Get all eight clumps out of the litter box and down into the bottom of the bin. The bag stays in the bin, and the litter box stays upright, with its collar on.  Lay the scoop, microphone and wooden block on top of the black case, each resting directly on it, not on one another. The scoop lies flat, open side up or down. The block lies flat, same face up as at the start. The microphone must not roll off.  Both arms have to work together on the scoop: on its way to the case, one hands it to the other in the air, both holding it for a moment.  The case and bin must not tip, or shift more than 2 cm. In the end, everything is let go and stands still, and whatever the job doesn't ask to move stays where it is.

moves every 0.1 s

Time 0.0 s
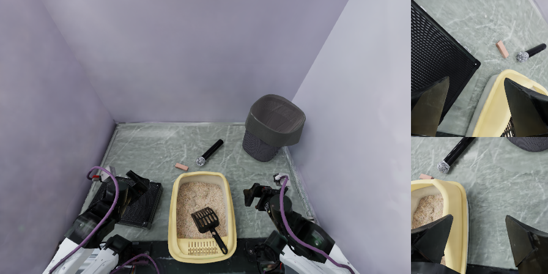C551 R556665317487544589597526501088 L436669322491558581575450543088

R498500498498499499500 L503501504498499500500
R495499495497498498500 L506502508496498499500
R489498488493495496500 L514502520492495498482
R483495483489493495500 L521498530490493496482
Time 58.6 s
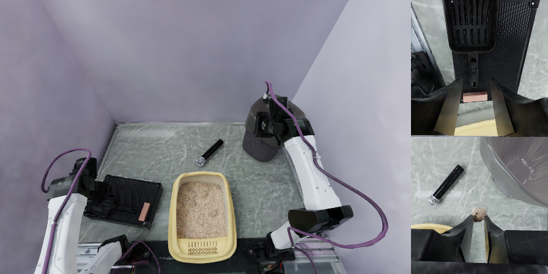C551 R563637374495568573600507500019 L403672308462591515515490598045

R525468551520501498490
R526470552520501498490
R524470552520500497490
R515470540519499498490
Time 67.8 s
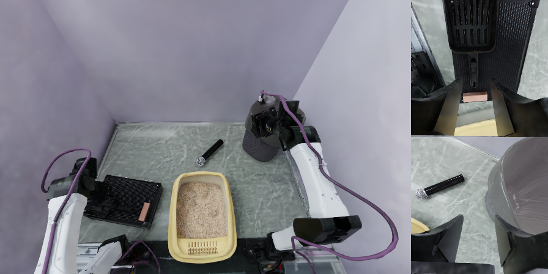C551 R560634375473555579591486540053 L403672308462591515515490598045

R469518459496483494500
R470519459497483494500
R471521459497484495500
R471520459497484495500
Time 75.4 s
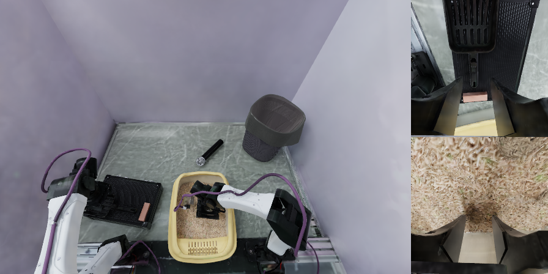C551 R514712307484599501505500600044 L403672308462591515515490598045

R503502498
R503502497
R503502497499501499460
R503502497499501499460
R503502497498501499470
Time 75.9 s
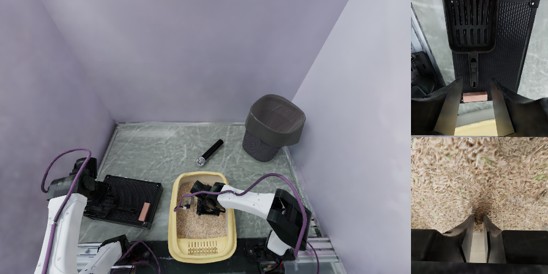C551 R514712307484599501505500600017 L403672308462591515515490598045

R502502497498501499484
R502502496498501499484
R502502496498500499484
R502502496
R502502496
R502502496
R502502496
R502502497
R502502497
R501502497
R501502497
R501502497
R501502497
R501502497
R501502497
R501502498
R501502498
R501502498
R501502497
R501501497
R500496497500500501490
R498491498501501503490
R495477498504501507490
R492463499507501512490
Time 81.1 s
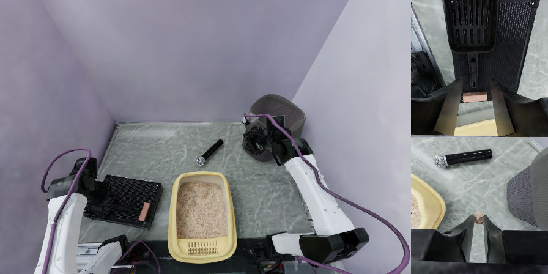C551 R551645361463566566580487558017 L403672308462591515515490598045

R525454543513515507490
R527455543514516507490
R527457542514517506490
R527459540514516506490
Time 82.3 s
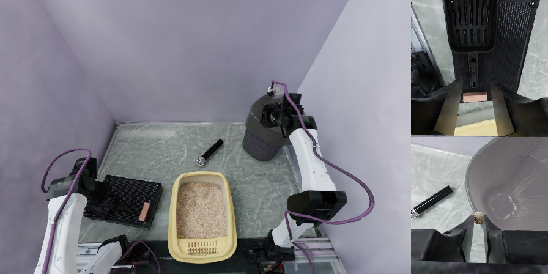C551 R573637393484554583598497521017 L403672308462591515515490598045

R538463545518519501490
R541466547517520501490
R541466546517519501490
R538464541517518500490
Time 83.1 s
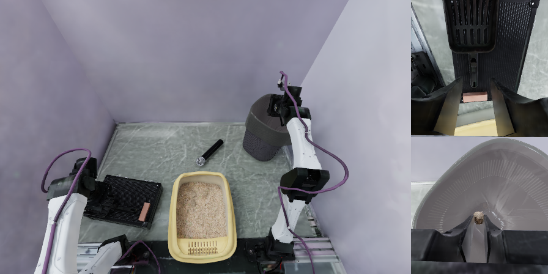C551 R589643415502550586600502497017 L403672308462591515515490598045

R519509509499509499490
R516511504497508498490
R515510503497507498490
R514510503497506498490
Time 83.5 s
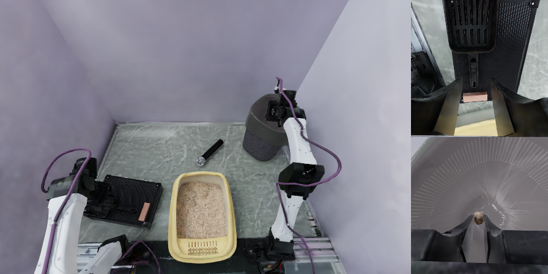C551 R590655415504561580600503494017 L403672308462591515515490598045

R513502504500506497490
R513499504500506497490
R513495504502505496490
R513494505502505496490
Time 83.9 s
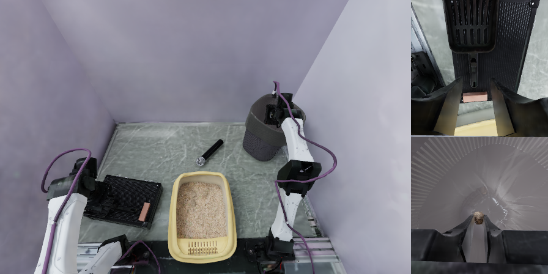C551 R591662414503567574600503493017 L403672308462591515515490598045

R513493505502505496490
R513493505503505496490
R513490506504505496490
R513487506504505496490
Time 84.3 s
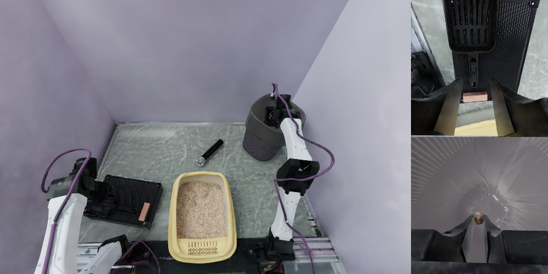C551 R591666414503570572600503492017 L403672308462591515515490598045

R513489506504505496490
R513491506504505496490
R513489506504505496490
R513485506505505496527
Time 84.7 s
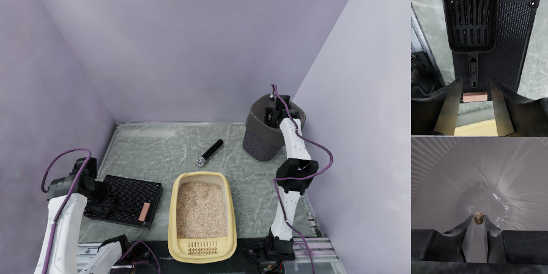C551 R591669414503572570600503492017 L403672308462591515515490598045

R513484506505505496527
R512481507506504496525
R512478508508504495500
R512476508508504495500
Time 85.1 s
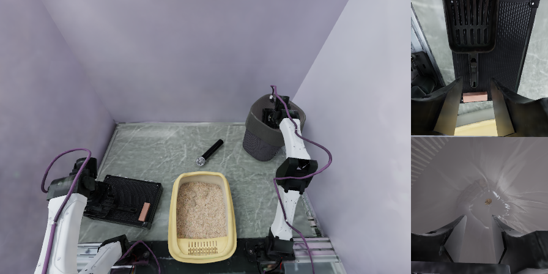C551 R591671414503573568600503492043 L403672308462591515515490598045

R512476508508504495500
R512476508508504495500
R512476509509504495500
R512476508508504495500
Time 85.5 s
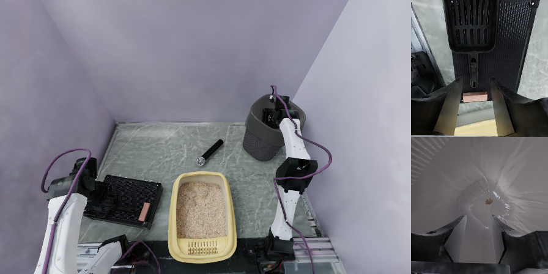C551 R591671414503573568600503492043 L403672308462591515515490598045

R512476508508504495500
R512476508508504495500
R512476508508504495500
R512476509508504495500
R511477508508504496500
R508482507507503497500
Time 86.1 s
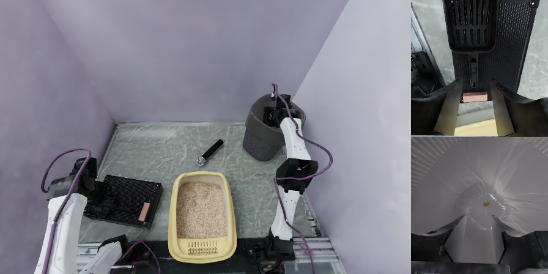C551 R593668414506571570599502490043 L403672308462591515515490598045

R506488505505502497500
R504488505505502498500
R504488505505501498500
R503488505505501498500
R504488505505501498500
R504488505505501498500
R504488504505501498500
R503488504505501498500
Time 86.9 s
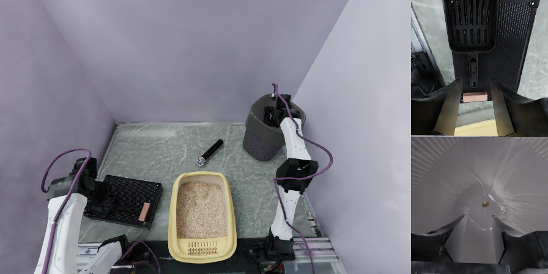C551 R593667415507571570599501489043 L403672308462591515515490598045

R503489504505501498500
R503489504504501498500
R503489503504501498500
R503488503504501498500
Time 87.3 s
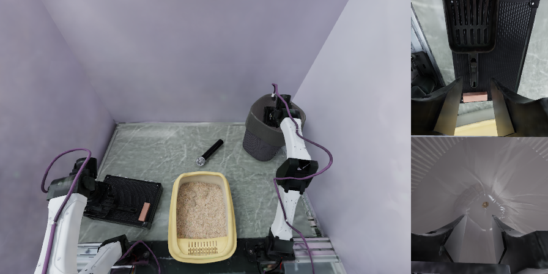C551 R593668415507571570599501489043 L403672308462591515515490598045

R503488503504501498500
R503488503504501498500
R503488503504501498500
R503488503504501498500
R503488503504501499500
R502488503504501499500
R501489503504500499500
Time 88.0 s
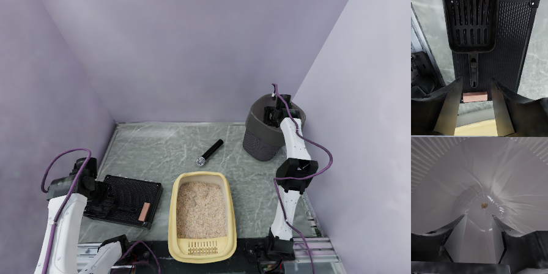C551 R594667415508570571599500488043 L403672308462591515515490598045

R501489502504500499500
R501490502503500499500
R501491501
R500491500
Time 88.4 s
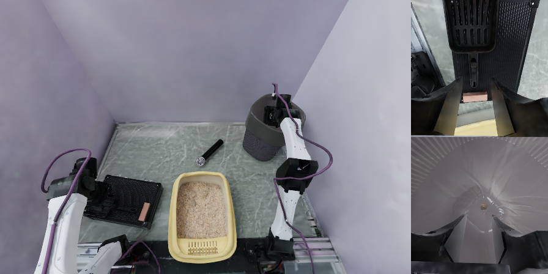C551 R594667416509569572599500488043 L403672308462591515515490598045

R500491500
R500486500504500500500
R500480500506500499500
R499465500510500499500
R498451500514499498500
R497431500519499498500
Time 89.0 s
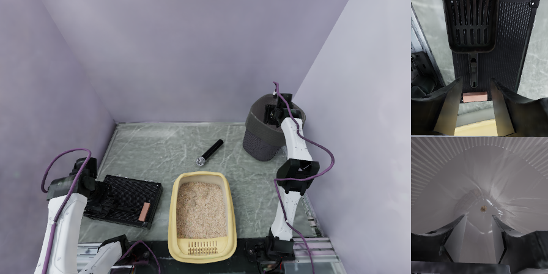C551 R594662416509565575599500488043 L403672308462591515515490598045

R496418500523499497500
R493415499525499497500
R492417498524499497500
R485432490520498498500
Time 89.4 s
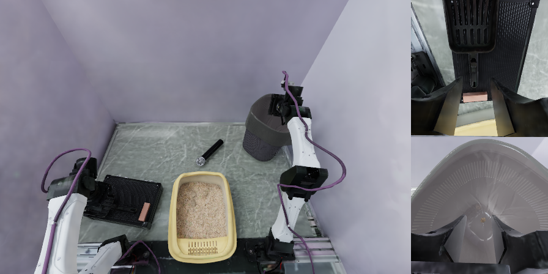C551 R594640416511548587599500488043 L403672308462591515515490598045

R476446485516497498500
R466465476510496499500
R460475472506496499500
R463482473504496500500
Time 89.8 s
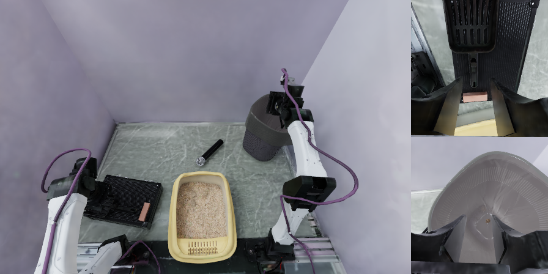C551 R585631408508541591600499492043 L403672308462591515515490598045

R465487472503497500500
R467492471502498501500
R467496470500498501500
R465494469501498501500
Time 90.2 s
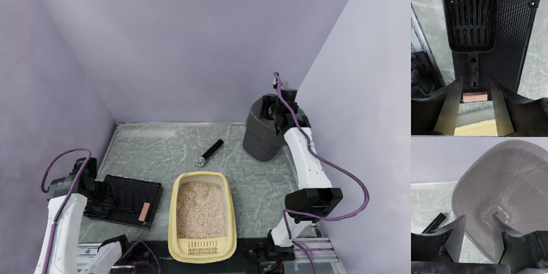C551 R575630400505542591600498495043 L403672308462591515515490598045

R465494468501498501500
R467498467499498501500
R467497467499498501500
R467500467498498501500
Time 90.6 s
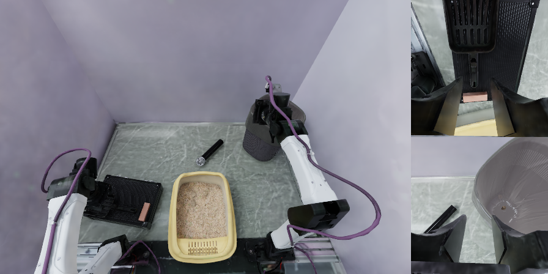C551 R565628390501541591600499499043 L403672308462591515515490598045

R468505465497498500500
R468509464496498500506
R469511464495499500506
R471512466495499500505
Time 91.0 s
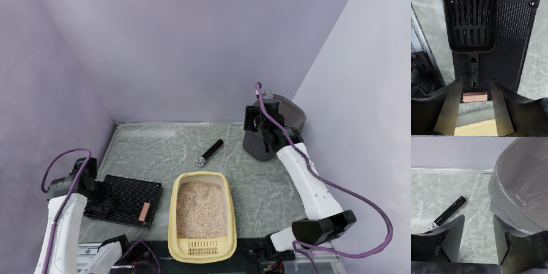C551 R553629380497543590600498504048 L403672308462591515515490598045

R472516467495500500506
R473522467495500500506
R476524468495500500500
R476527469495500500500
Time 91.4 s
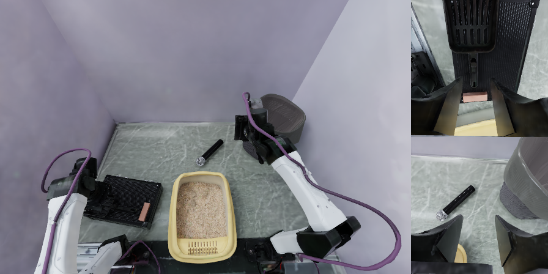C551 R544634371494546588600498507054 L403672308462591515515490598045

R477527471496500500500
R477528472497500500500
R476528473498499500500
R476526475499500501500
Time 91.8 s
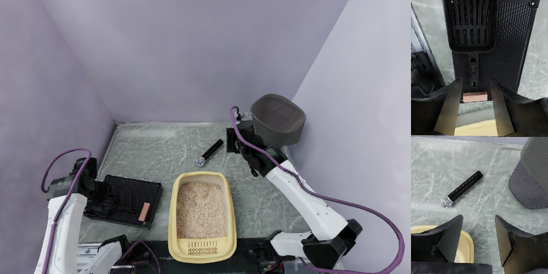C551 R536643362492551586599497511054 L403672308462591515515490598045

R476523476499500502500
R475523476499500502500
R475524476
R476524476499500501500
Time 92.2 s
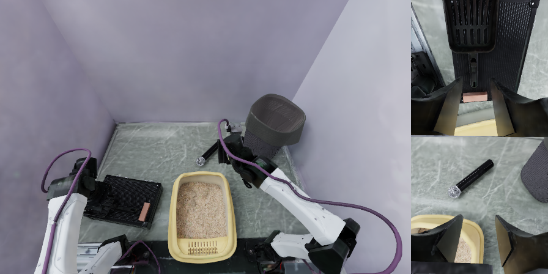C551 R527651354489554584599497514054 L403672308462591515515490598045

R476525475
R476525476499500502500
R477525476
R477525475499501502500
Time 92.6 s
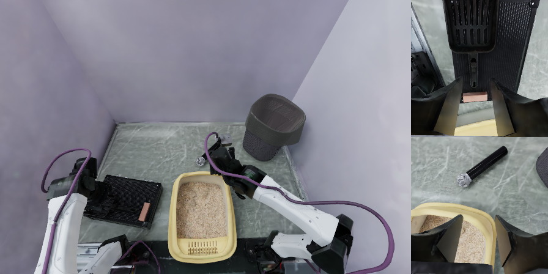C551 R519659345486556582598498518054 L403672308462591515515490598045

R476525476
R477525477500502502500
R477532479
R478538481499503501500
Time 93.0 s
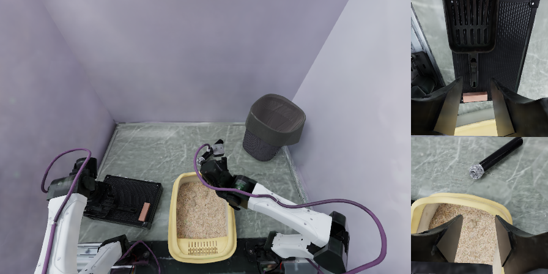C551 R511664338483555582598501520054 L403672308462591515515490598045

R482537485
R486541489500503501500
R488542493501503502500
R491540495502503502500
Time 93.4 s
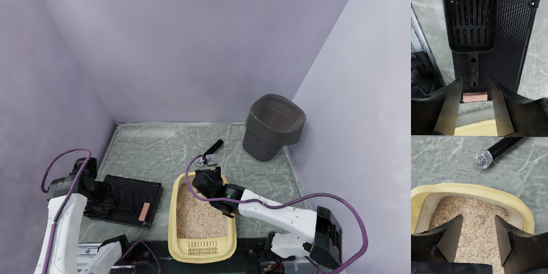C551 R506676333483556581598501520054 L403672308462591515515490598045

R493542498502502501500
R495543500502502502500
R497543502502502502500
R498545501
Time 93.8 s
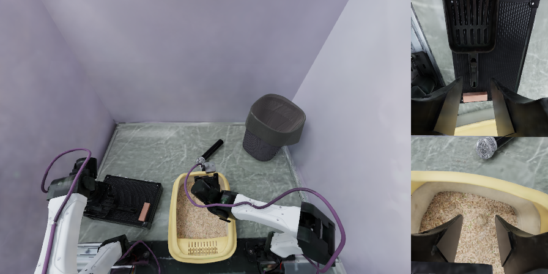C551 R505689333483556581598502519054 L403672308462591515515490598045

R498542501
R498538501
R499525501
R500521500502501500500
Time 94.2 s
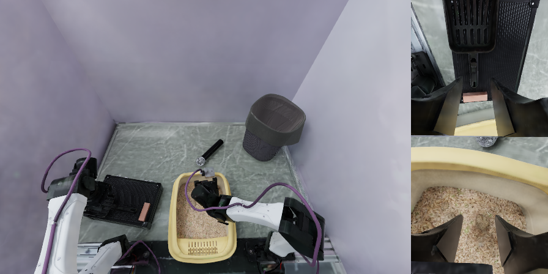C551 R504699333482556581598503519054 L403672308462591515515490598045

R501518500
R503522499
R505524497500501497500
R505519497500501497500
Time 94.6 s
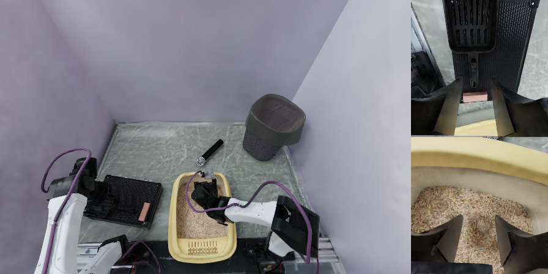C551 R504703334482555581598504519054 L403672308462591515515490598045

R506515497500501497500
R507515496500500496500
R509517495499500495500
R510520494498499493500
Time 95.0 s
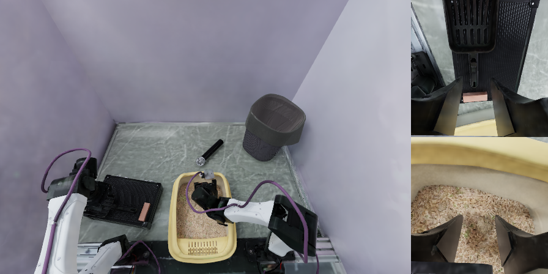C551 R504705333482555581598504519054 L403672308462591515515490598045

R509519494497499493500
R509516495498499494500
R508514495498499495500
R508512495498499495500
